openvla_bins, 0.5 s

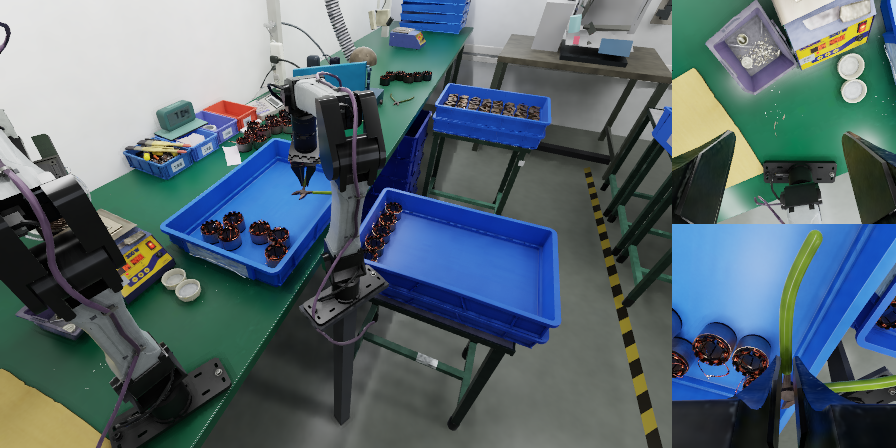R -82 -116 895, -3 54 84, 99 10 -3, 9. L -496 -22 560, -28 42 86, 78 -42 46, 87. Camera 815, 0 -76 -65

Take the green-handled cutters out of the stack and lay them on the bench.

80 134 119 129 117 119 0 128 128 128 128 128 128 255
